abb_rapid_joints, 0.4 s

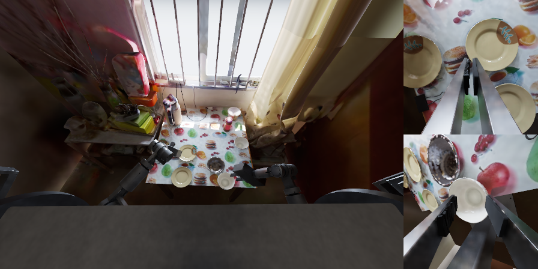R joints 86 -88 -82 -101 19 82 34, 354 -211 120, 21 44 -87, -38 -79 -49, 40. L joints 70 100 -69 -73 15 76 -16, 549 190 110, 39 -17 -91, -40 -91 -1, 4. Torso joints 224. Base. Camera 62 2 976, 59 -1 -81, -1 -100 0
T_ROB_R: MoveAbsJ [86.0,-88.3,-81.9,-100.6,19.0,81.5,34.1], vmax, fine, tool0;
T_ROB_R: g_MoveTo 40.2;
T_ROB_L: MoveAbsJ [70.2,100.0,-69.3,-73.2,14.6,75.7,-15.5], vmax, fine, tool0;
T_ROB_L: g_MoveTo 4.4;
Set_torso [224.4];
Set_base [0.0,0.0,0.0];

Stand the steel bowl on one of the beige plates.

T_ROB_R: g_MoveTo 40.4;
T_ROB_L: g_MoveTo 4.7;
Set_base [19.4,4.2,0.0];
